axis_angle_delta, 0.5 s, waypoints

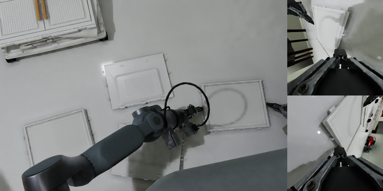R 292 -450 14, 59 48 -65, 42 50 76, 0. L 327 -205 13, 20 -75 -64, -13 62 -77, 0. Camera 107 59 1182, 26 -5 -96, -20 -98 0

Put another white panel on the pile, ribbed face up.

right position: 0.3 0.7 3.0; rotation: 0.88 -0.31 0.35 1.0
left position: -0.4 -0.8 3.3; rotation: -0.96 0.15 -0.25 1.1
